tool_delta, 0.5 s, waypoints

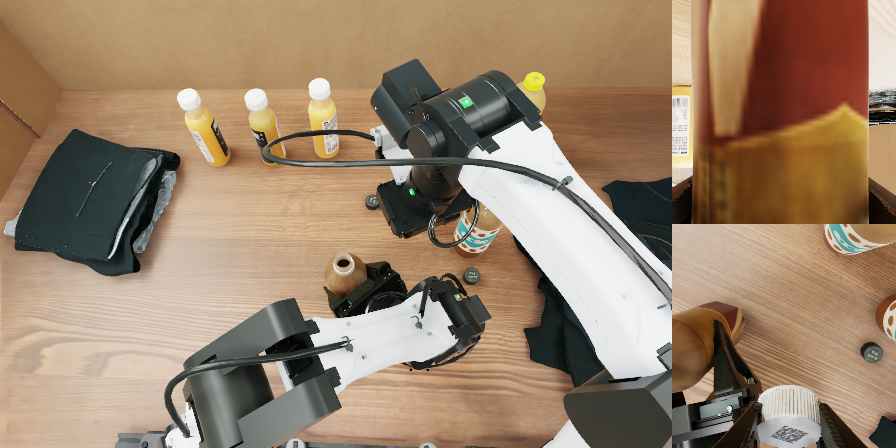R 74 518 259, -9 99 11, 93 4 37, 28. L -22 640 219, -55 50 67, -78 -2 -63, 64. Camera 752, -5 89 45, 100 6 0

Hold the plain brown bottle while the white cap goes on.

R488425498504487478493 L516496507502496500481
